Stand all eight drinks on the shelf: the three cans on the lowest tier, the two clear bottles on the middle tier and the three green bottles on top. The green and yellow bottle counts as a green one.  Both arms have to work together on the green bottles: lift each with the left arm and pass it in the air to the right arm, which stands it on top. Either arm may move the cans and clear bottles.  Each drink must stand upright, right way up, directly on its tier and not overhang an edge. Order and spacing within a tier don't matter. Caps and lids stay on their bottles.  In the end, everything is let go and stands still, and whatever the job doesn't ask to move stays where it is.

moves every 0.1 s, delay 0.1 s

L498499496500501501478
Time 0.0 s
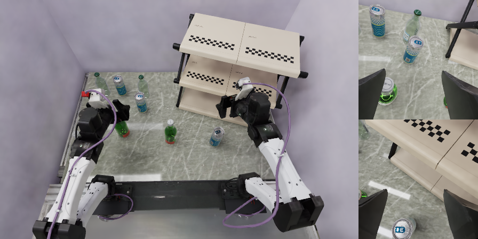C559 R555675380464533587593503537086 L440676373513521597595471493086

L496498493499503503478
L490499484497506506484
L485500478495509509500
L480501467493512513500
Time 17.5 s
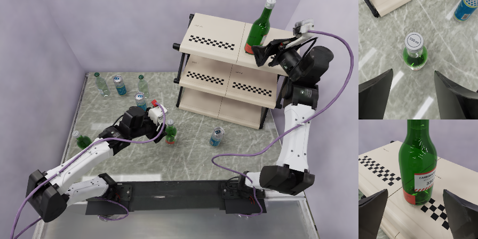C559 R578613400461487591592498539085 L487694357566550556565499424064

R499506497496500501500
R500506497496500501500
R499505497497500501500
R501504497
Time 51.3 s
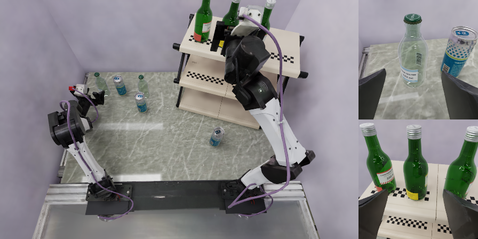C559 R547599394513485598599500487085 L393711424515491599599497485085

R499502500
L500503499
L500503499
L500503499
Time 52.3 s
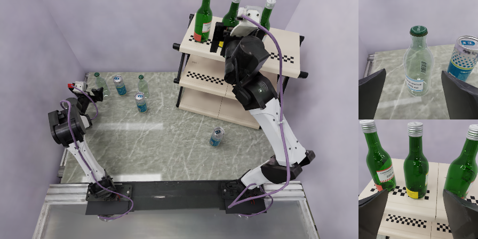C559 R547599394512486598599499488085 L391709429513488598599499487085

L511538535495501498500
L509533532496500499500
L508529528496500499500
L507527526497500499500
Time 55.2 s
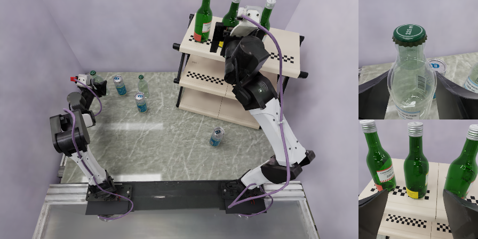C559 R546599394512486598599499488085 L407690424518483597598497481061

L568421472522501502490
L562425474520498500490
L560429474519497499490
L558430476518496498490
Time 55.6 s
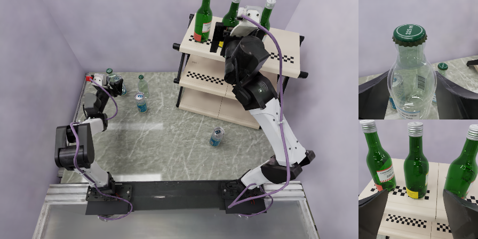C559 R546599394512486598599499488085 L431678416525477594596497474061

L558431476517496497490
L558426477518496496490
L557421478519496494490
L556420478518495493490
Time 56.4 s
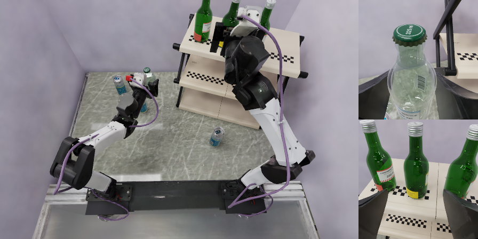C559 R546599394512486598599499488085 L476664404529477593595496470061

L555424479515496488490
L556429483514497488490
L557438484513497489490
L551443487512498489490
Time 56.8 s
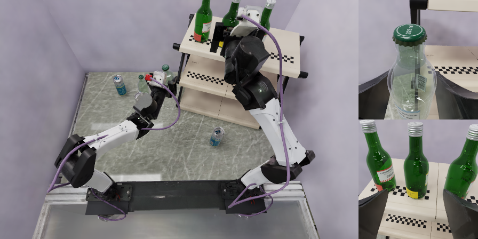C559 R546599394512486598599499488085 L496653398528473592595495469061

L545444488513498488490
L534444492516499487490
L526441495518499485490
L515443504524500484490
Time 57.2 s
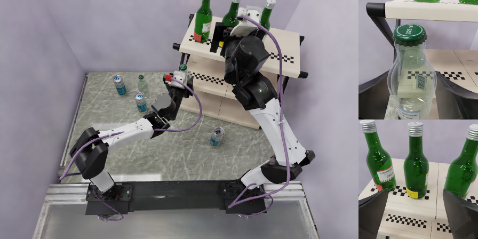C559 R546599394512486598599499488085 L510651396527473592595495470061

L509443511529501483490
L505444518532501482490
L505445522534502482490
L503445520533503483490
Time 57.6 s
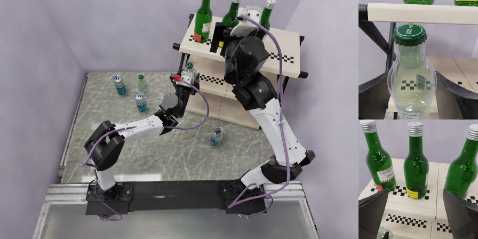C559 R546599394512486598599499488085 L517652403525464590596496472061

L503444514531504484490
L504452505526505486490
L505460500522506488490
L506475497516505492490
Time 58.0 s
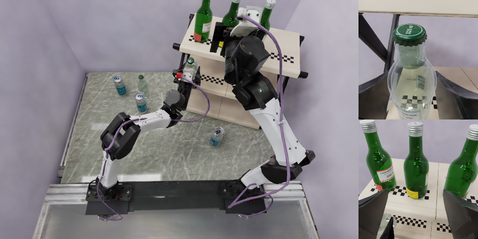C559 R546599394512486598599499488085 L519655415522455587596496474061

L507490498512505496490
L507494500505504499490
L509502505499503502490
L509501510492502503490
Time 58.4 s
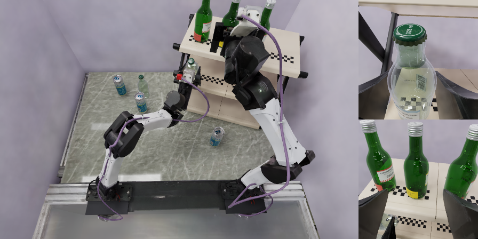C559 R546599394512486598599499488085 L519656416522453585596496473061

L508500515487502505490
L509502518481502506490
L508504519478502507490
L509510520476502507490
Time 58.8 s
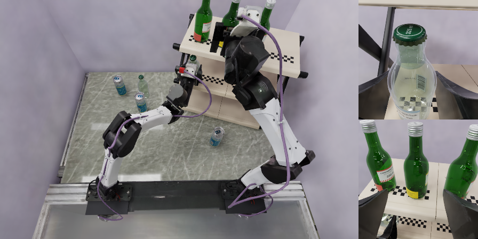C559 R546599394512486598599499488085 L521656419524464590596497473061

L509515520476501508490
L508516515480502506490
L509517512484502505490
L508514506491502503490
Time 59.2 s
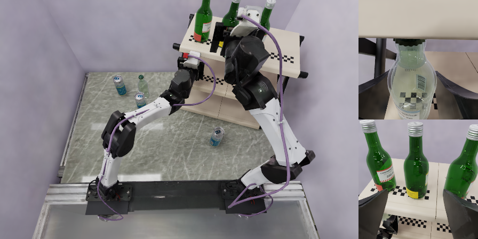C559 R546599394512486598599499488085 L522658424526485595596498473061

L508511501495502503490
L508510501498502502490
L508510501498502502490
L508510501498502502490
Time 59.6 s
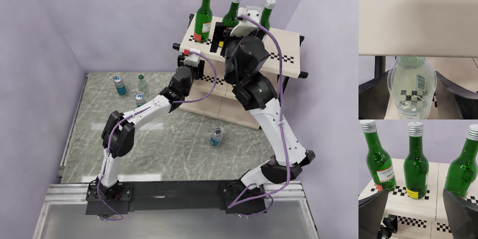C559 R546599394512486598599499488085 L522658424526490596596498473061

L508510501498502502490
L508510501498502502490
L508510501498502502490
L508510501498502502490
L507510501
L506510501
L505510501
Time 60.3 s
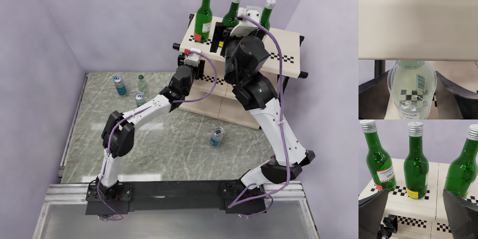C559 R546599394512486598599499488085 L522658424526491596596499473061

L505510501
L505510502
L505510502
L505510501
L505510501
L505510501
L505510502
L505510501
L505509501499501501525
L505510502499501501525
L504509502499501501524
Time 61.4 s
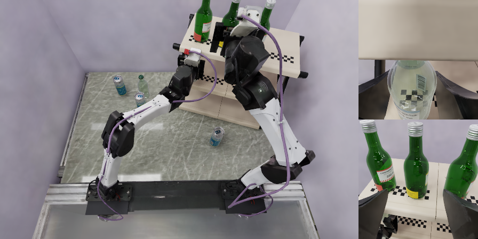C559 R546599394512486598599499488085 L522658424526491596596499473061

L504508502
L504506501
L505504501
L505504501
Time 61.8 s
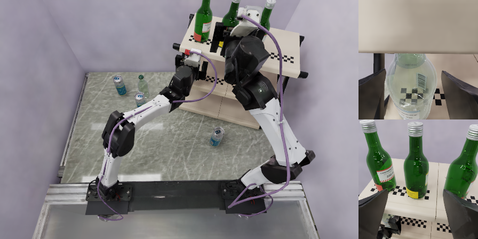C559 R546599394512486598599499488085 L522660425527492596596500473085

L505504501
L504504501
L504505496
L504505490501502499500
L501504479
L496503469
L492490458503501497500
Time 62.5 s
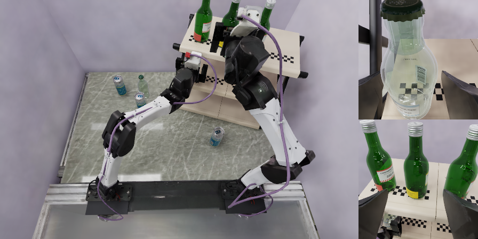C559 R546599394512486598599499488085 L523667423527496596596502473085

L488471452506501494500
L481460458508499492500
L475462467508497492500
L463478483507496494500
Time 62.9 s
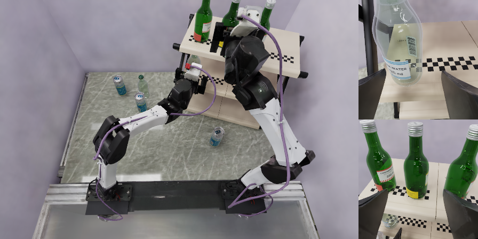C559 R546599394512486598599499488085 L522667411531498595595502469085

L452495494505495495500
L439508502505494497500
L429511507505493496500
L425508508507493495500
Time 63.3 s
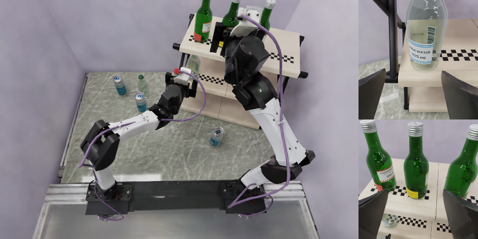C559 R546599394512486598599499488085 L509671408526497596597502474085

L427504506508494494500
L430502504509495493500
L431503504509496494500
L432504502509496494500
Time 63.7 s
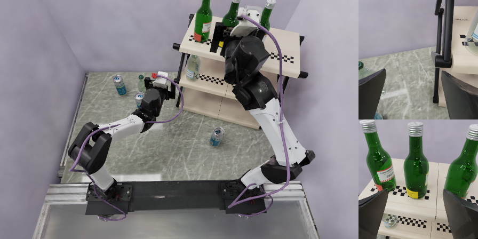C559 R546599394512486598599499488085 L484680412517498599599502483085

L432505501509496494500
L433504498510496494500
L434503496510496495500
L434506494510496496500
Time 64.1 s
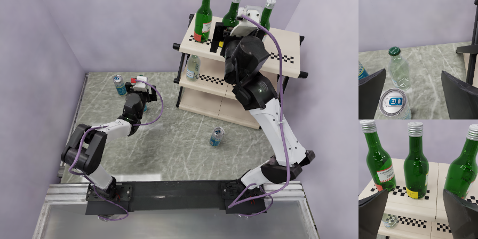C559 R546599394512486598599499488085 L461690413508497600600501492085

L435510493509496497500
L438514493509496497500
L440519494508496498500
L450531499506496498500
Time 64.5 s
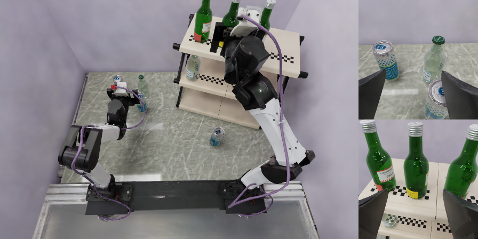C559 R546599394512486598599499488085 L438697412499494600600499501085

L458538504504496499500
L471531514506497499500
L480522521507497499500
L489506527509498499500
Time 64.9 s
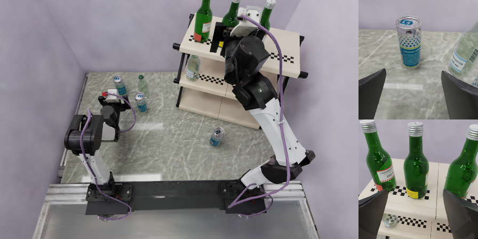C559 R546599394512486598599499488085 L424714414492499600600498508085

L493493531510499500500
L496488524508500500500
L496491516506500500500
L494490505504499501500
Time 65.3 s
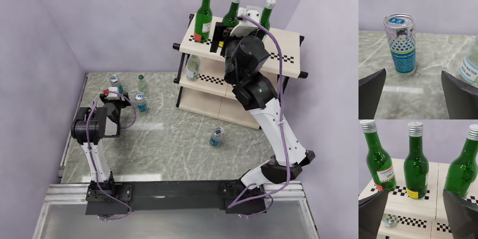C559 R546599394512486598599499488085 L422717423491495599600498509085

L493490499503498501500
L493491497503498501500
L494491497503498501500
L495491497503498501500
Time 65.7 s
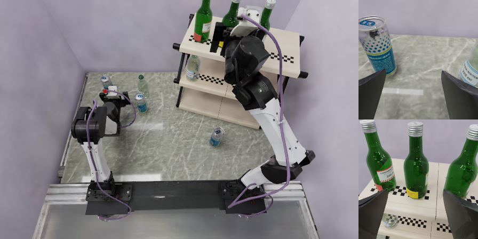C559 R546599394512486598599499488085 L422716424491494599600498509085

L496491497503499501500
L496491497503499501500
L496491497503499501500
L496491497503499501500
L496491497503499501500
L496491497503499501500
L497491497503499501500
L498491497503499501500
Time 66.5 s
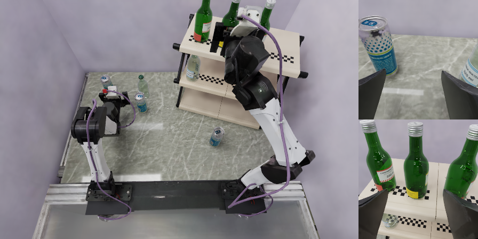C559 R546599394512486598599499488085 L421716424490494599599498510085

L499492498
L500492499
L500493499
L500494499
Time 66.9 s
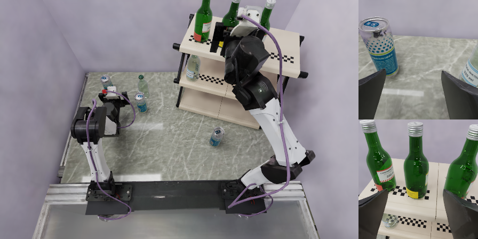C559 R546599394512486598599499488085 L421716424490493599599498510085

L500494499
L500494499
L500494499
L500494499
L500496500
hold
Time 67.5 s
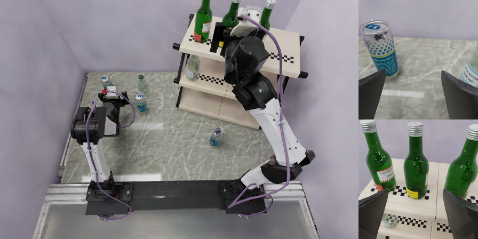C559 R546599394512486598599499488085 L421714424490492599599498510085

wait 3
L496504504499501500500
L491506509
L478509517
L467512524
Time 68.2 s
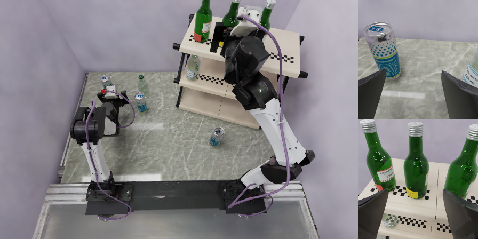C559 R546599394512486598599499488085 L419713424489490599599498511085

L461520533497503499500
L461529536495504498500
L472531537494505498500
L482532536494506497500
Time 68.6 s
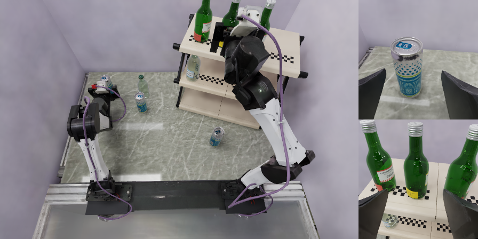C559 R546599394512486598599499488085 L406712432486486598599499514085

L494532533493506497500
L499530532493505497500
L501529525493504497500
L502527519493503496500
